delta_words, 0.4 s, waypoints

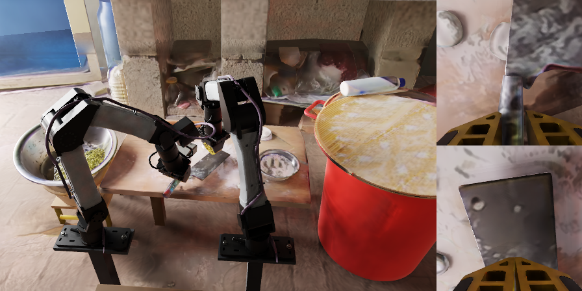R -21 779 960, 0 100 0, 72 0 -70, 0. L -128 792 842, 13 95 28, 90 1 -44, 16. Camera 839, 0 62 79, 100 1 0

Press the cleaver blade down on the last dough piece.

R right 1 down 38 away 5 tipaway 0 L left 3 down 19 tipnear 1 tipleft 1 close 16
